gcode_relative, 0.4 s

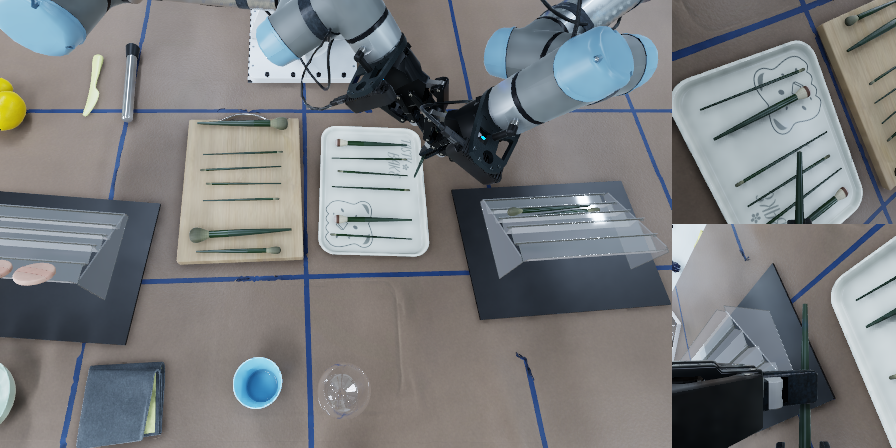R 388 222 185, 33 61 -72, -34 -63 -69, 27. L 435 208 181, -22 -38 -90, -41 -80 44, 7. Camera 847 -13 808, -40 8 -91, 6 100 6

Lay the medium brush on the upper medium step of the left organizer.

T1 G91 G1 X-3.6 Y-7.2 Z8.2 A0.0 B0.0 C0.0 S27.3
T2 G91 G1 X2.1 Y3.9 Z11.2 A0.0 B0.0 C0.0 S0.0
